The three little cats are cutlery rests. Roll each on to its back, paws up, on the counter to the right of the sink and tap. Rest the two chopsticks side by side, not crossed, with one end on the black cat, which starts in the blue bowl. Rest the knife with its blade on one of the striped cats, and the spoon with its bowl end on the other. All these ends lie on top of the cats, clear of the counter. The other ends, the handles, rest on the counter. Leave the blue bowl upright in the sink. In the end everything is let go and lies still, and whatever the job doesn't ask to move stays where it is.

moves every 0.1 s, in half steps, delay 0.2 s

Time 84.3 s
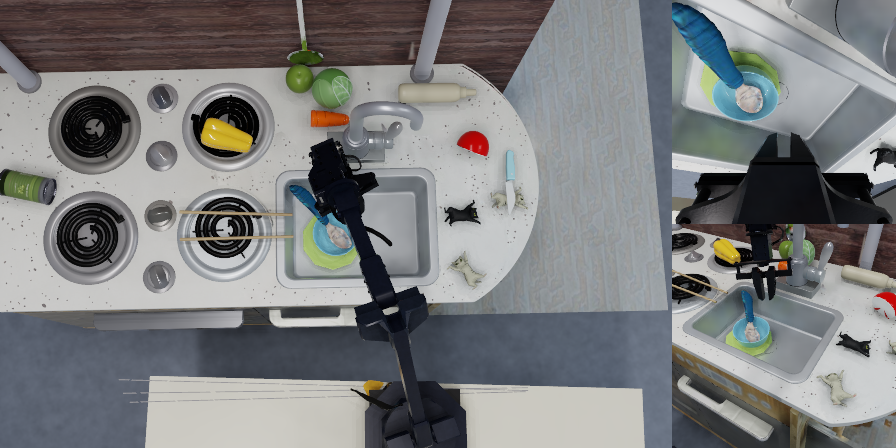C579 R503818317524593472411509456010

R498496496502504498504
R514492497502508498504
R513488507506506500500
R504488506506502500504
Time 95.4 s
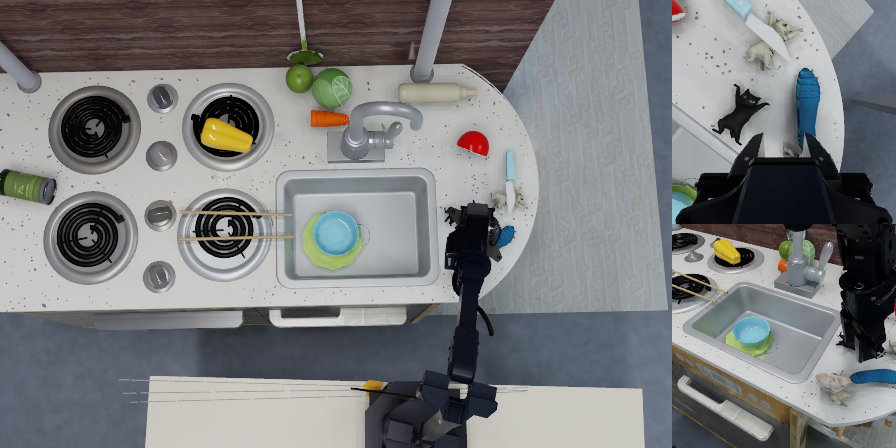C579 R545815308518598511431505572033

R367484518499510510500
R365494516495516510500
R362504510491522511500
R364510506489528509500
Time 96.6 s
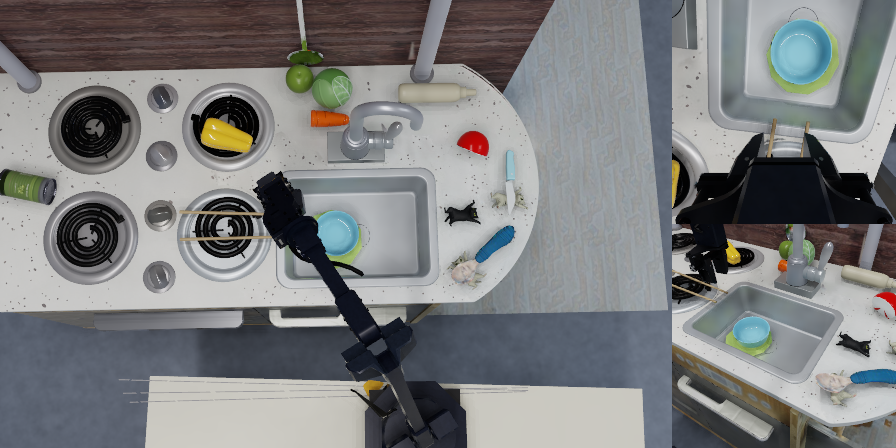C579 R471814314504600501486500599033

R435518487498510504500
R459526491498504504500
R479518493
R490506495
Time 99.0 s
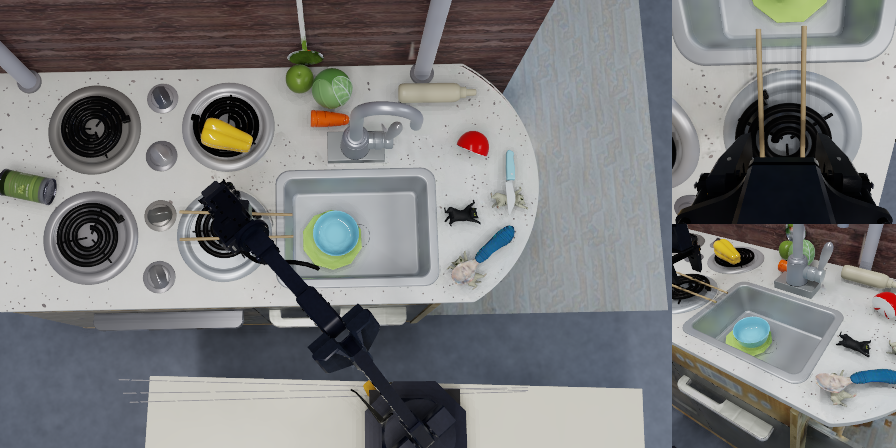C579 R453818311499600500499500600055

R506534498
R504528498
R504520500
R504512500
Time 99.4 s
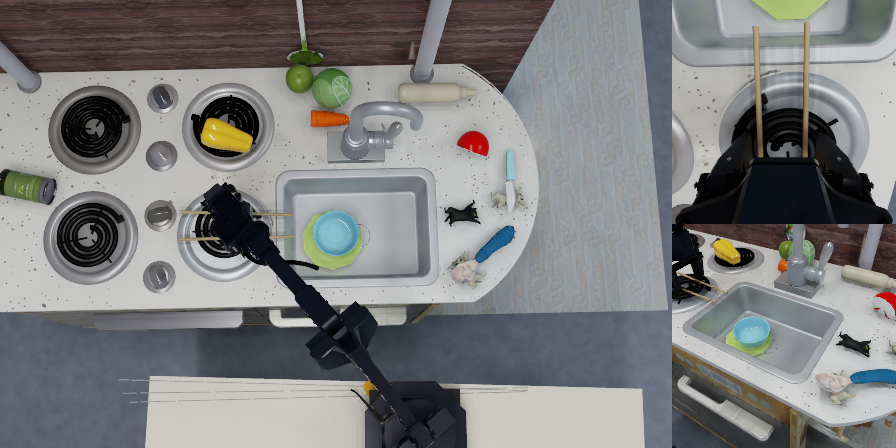C579 R453822311499600500499500600055

R504508500
R504506500
R504506500
R504506500
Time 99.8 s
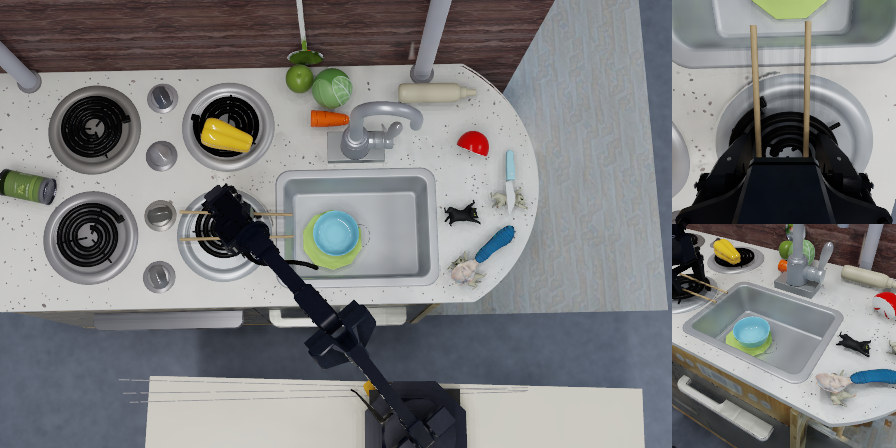C579 R453824311499600500499500600055

hold
R502504502
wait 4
R500502500500498498494
R500502500500498498494
R500502500500500498488
R502500502502500500488
R502500502500500500488
R500500500500500500488
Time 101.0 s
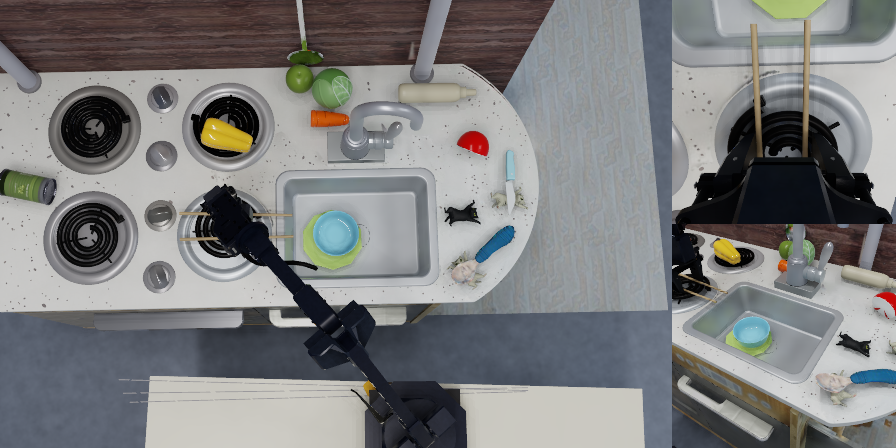C579 R453824311500600500498500600045

R500502500500500500488
R502502500500500500488
R502500502500500500488
R502500502500500500488
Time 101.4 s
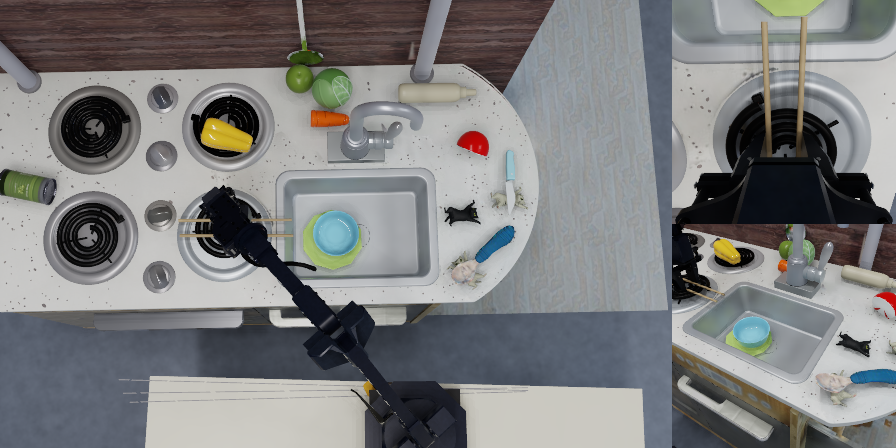C579 R452824311500600500498500600028

R502500500500500500488
R502500502500500500490
R502500502500500500492
R502500500500500500494
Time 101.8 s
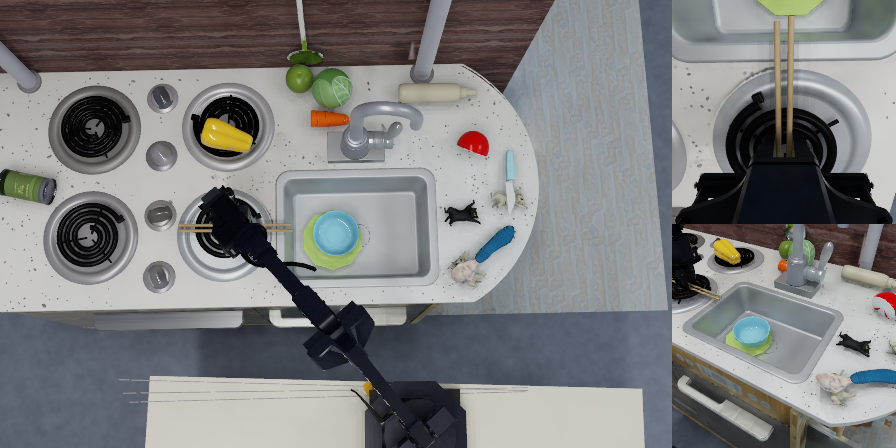C579 R452824311499600500498500600012

R502500500500500500495
R502500500500500500495
R502500500500500500495
R502500500500500500504
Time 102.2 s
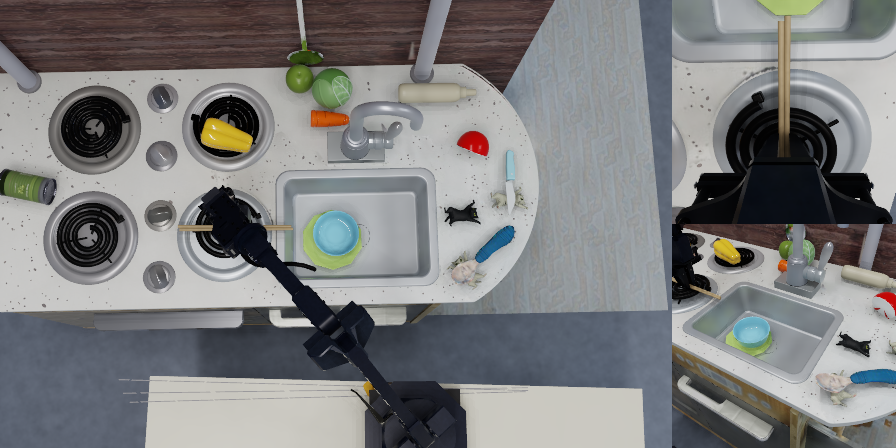C579 R452824311499600500498500600008

R500500500
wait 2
R504478504500502500500
R506454506502504502500
R530434500500510498500
R553420490498516496500
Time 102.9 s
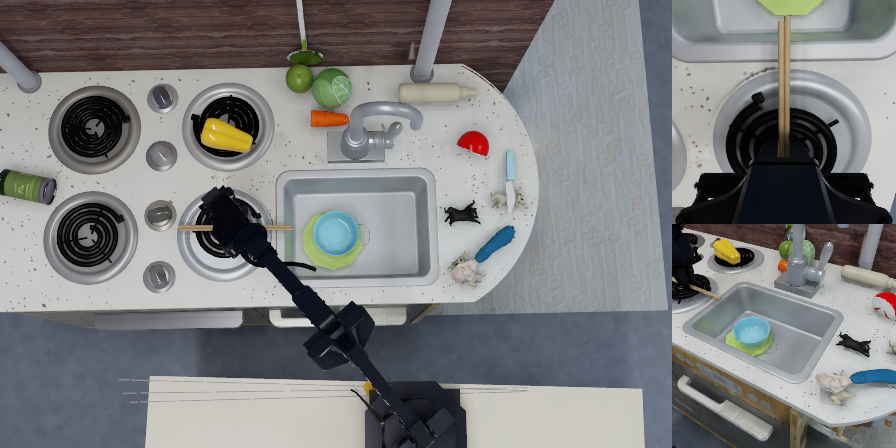C579 R453824311500600500498500600008

R581420482498528496500
R603430476498536496500
R619442477498546494500
R623450479498552494500
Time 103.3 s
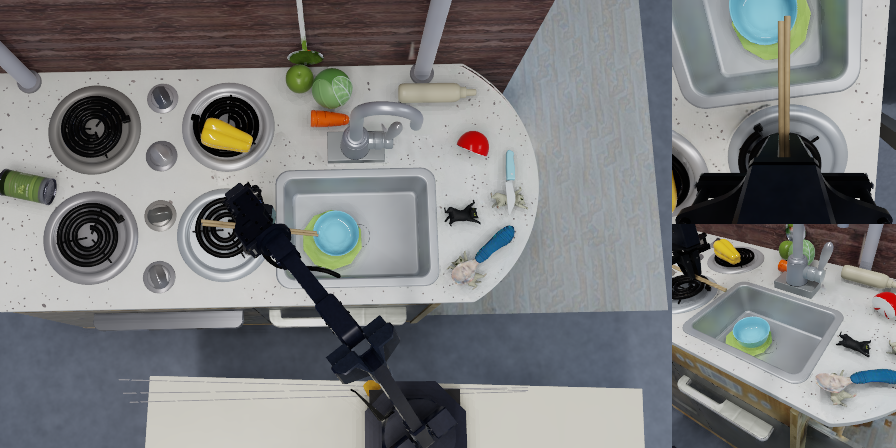C579 R463814309503600498509502600008

R623468483495558492500
R621482487493562490500
R618502495489564489500
R617516504485566489500
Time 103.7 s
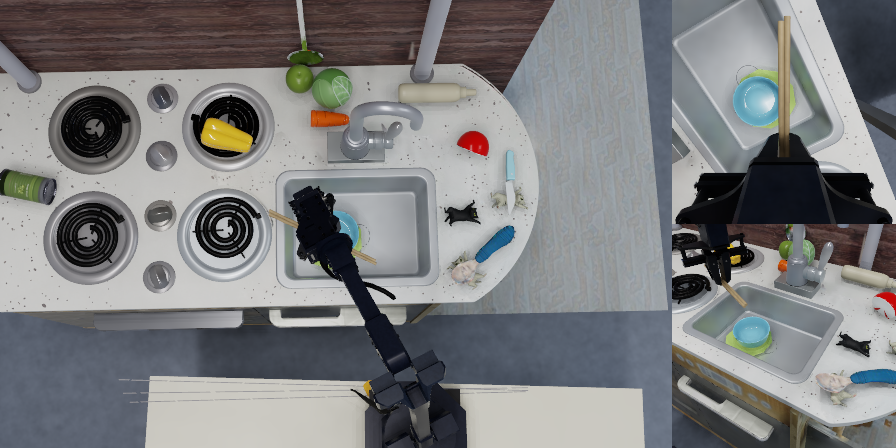C579 R490808305507599491548504588008

R612518526491564493500
R610518546496562494500
R603520567502554496500
R598520583506548498500
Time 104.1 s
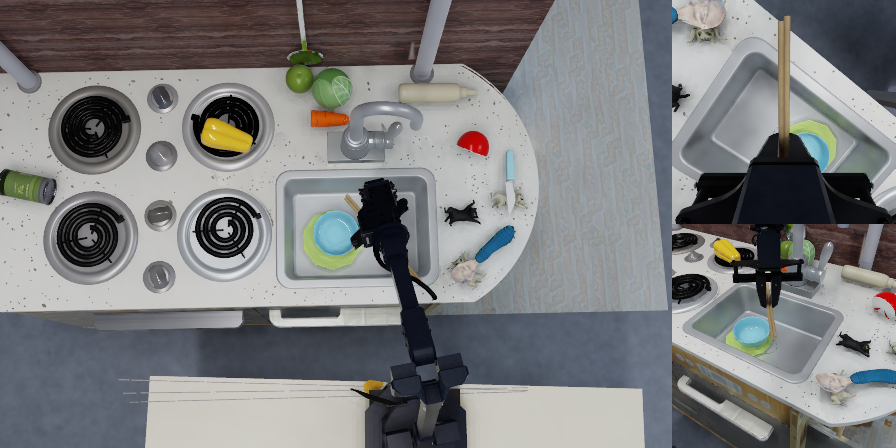C579 R513812307507598481581506559008

R591520590510538497500
R585520590512532499500
R561524572512522499500
R544528555512516499500
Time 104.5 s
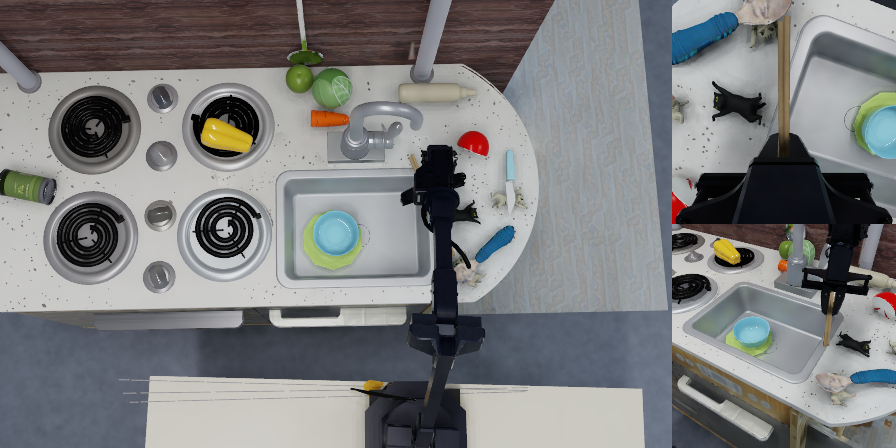C579 R532817323504599484595502532008

R521526535508508499500
R506522524506504500500
R499514510
R496510506
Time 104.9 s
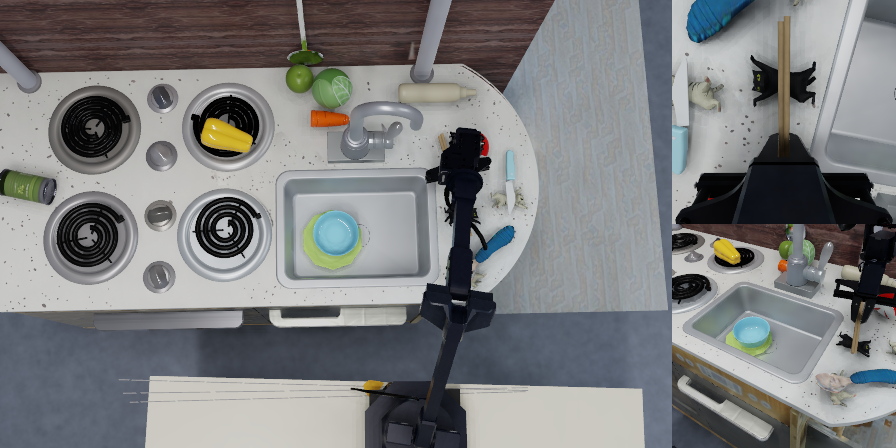C579 R540824331503599487597500524008

R496502506
R495496508
R496496504
R496496504
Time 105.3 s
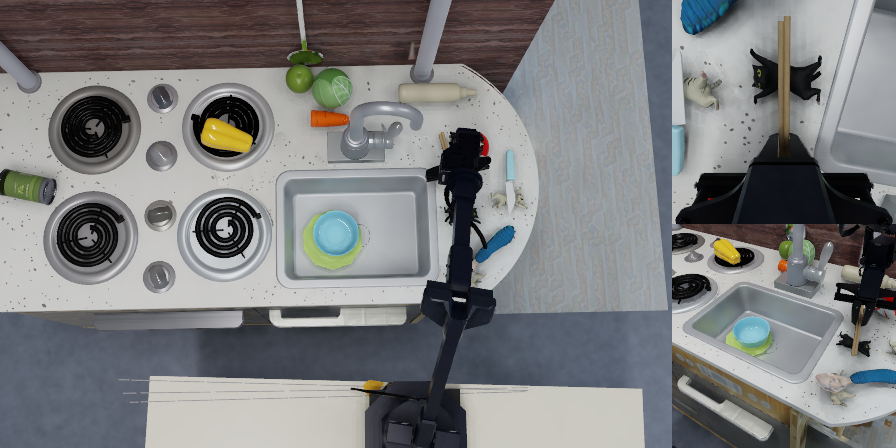C579 R541826332503599489597500523008

R494498506
R496498504
R496496504
R496498504
R498498504
R498498502
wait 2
R500498502498500500514
R500498502498500500511
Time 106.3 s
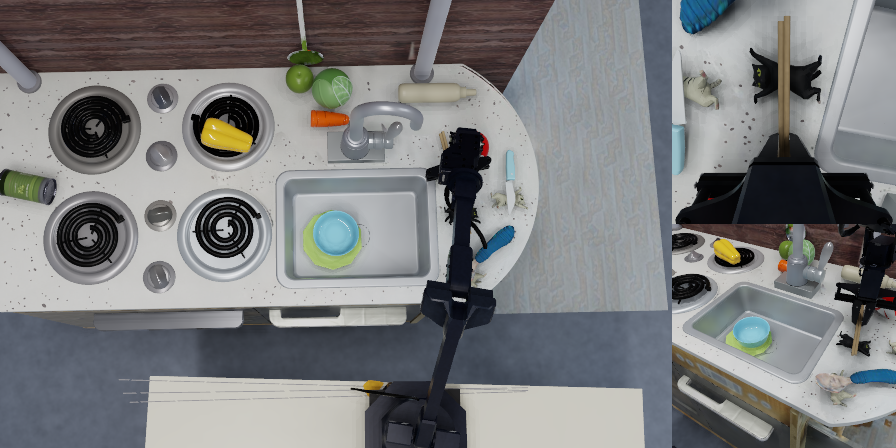C579 R541826332503599489597500523008

R498500498498500500507
R498496500
R500494500
hold
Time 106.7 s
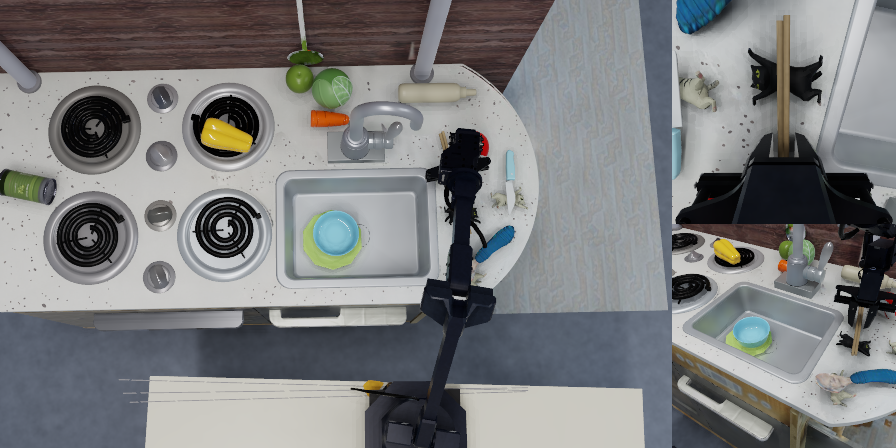C579 R541827332503599488597500523018

R494474498498494502500
R488450497496490504500
R483446491498468506500
R479450487501446508500
R471470482501432510500
R469484482501426510500
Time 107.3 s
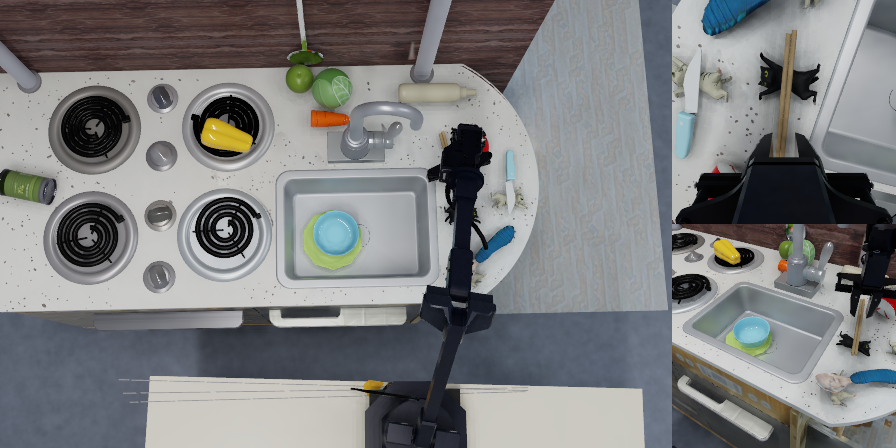C579 R540821331503599487595501531018

R469488482503424510500
R469486484505422510500
R471486484505422510500
R473486486507422508500
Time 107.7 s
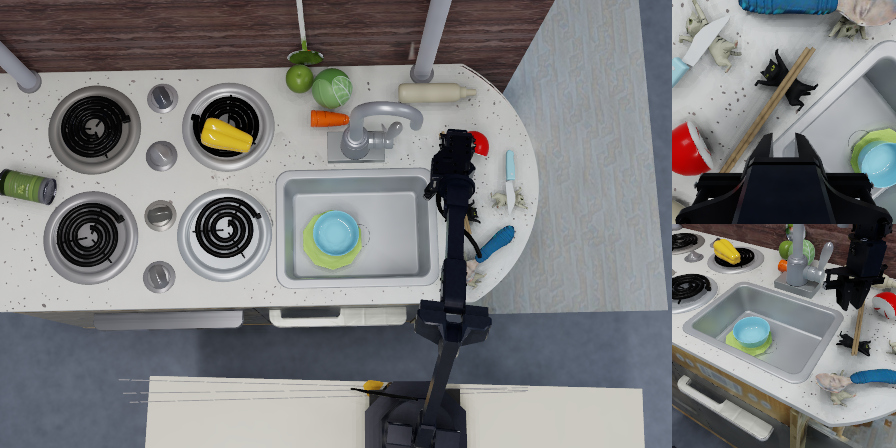C579 R536816328503599487567507574018

R473486486507424508500
R473484484507424508500
R473482486508422505500
R475482486508422503500
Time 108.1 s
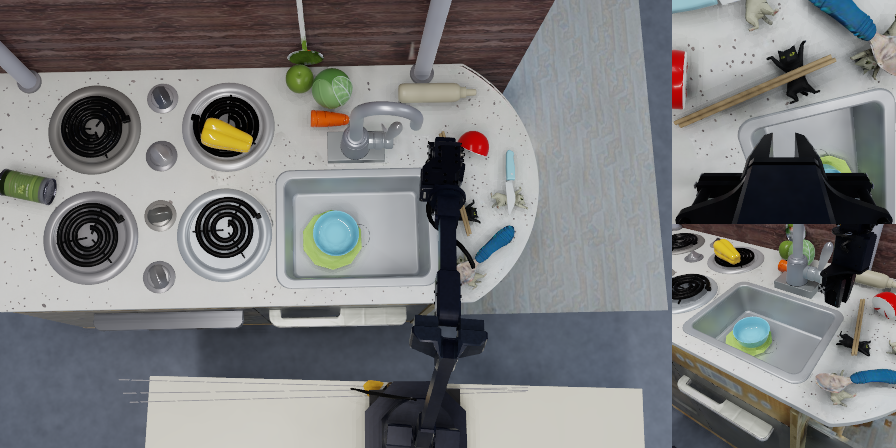C579 R530813324503600492511508599018

R473480484508422503500
R475480484508422503500
R473480482510422501500
R471478482510422501500
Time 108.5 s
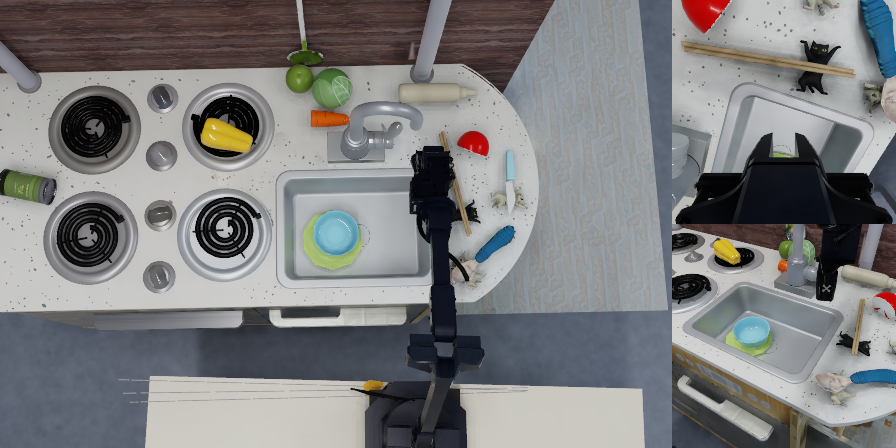C579 R526810321503600498456503590018

R466476478510422499500
R466476476512422499500
R464476473512422499500
R464476471512422497500
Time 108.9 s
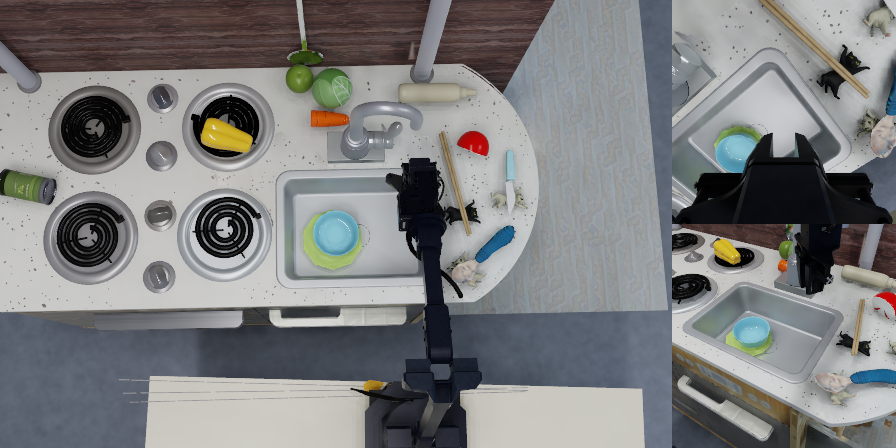C579 R521806318502600505415499553018

R466478474512432497500
R468482476510442497500
R477488484508458499500
R481490487506470500500
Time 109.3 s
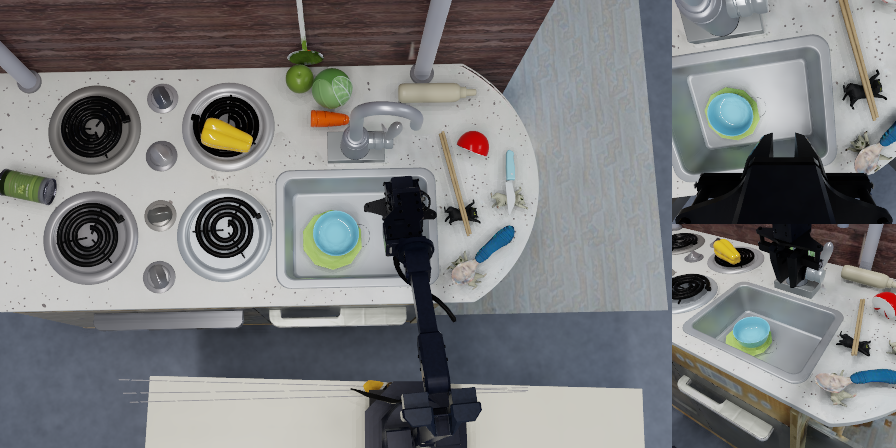C579 R515802312500599512400499506018

R489494493504482500500
R494498496502492500500
hold
hold
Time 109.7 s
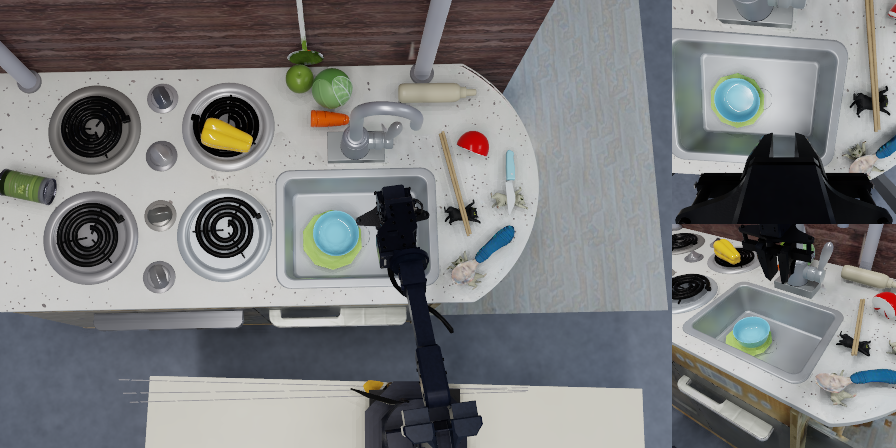C579 R513800310499599515401500489018

hold
hold
hold
hold
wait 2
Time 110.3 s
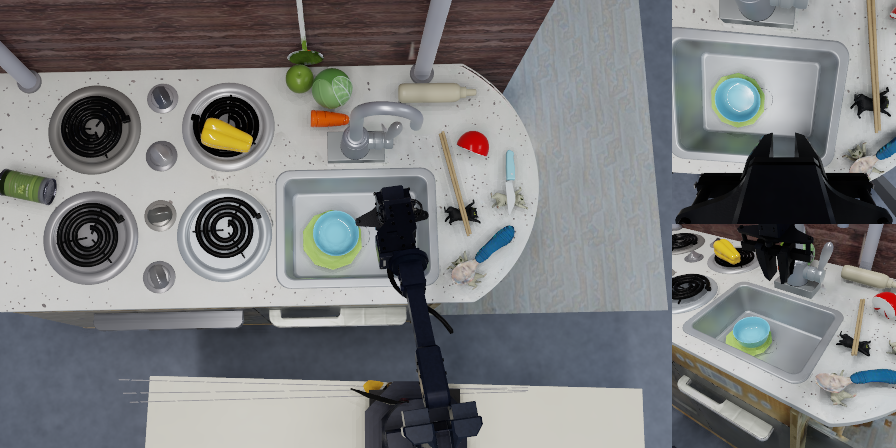C579 R513800310498599515401500488018

hold
hold
hold
hold
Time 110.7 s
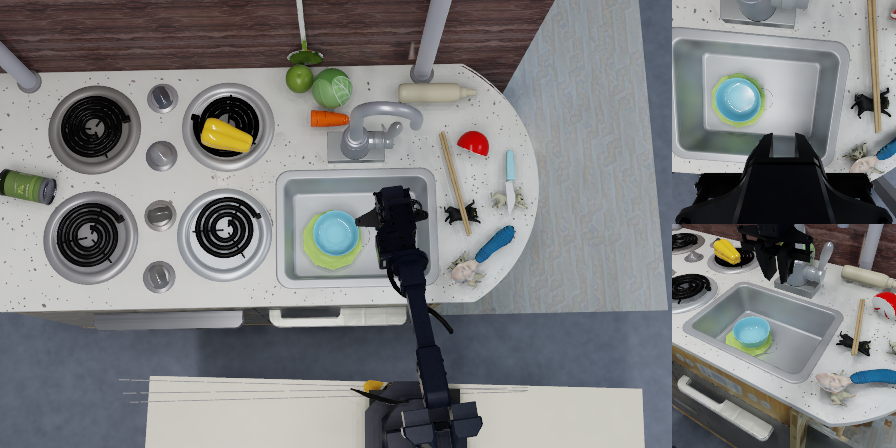C579 R513800310498599515401500488018

hold
hold
hold
hold
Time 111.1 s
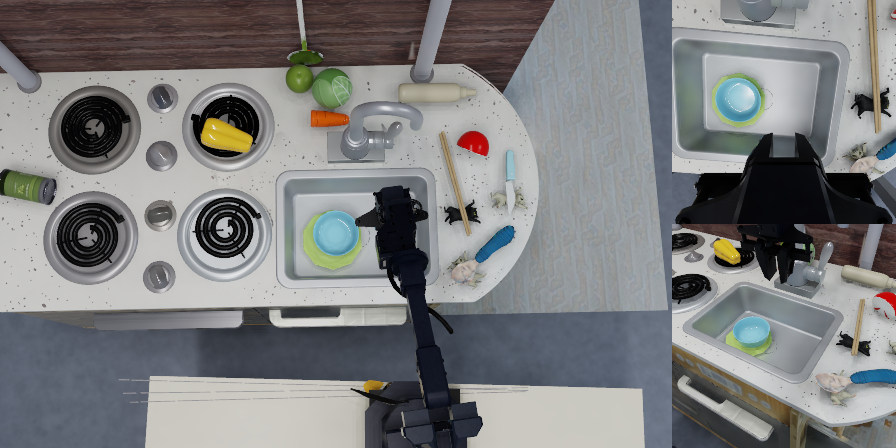C579 R513800310498599515401500488018

hold
hold
hold
hold
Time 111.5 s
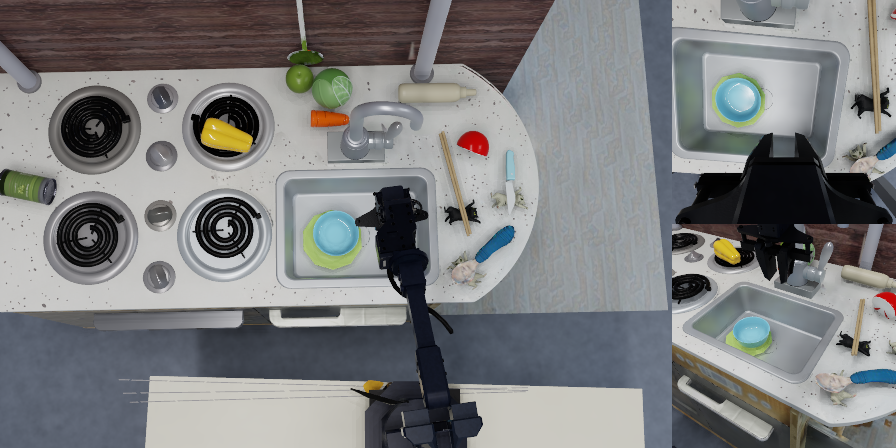C579 R513800310498599515401500488018

done
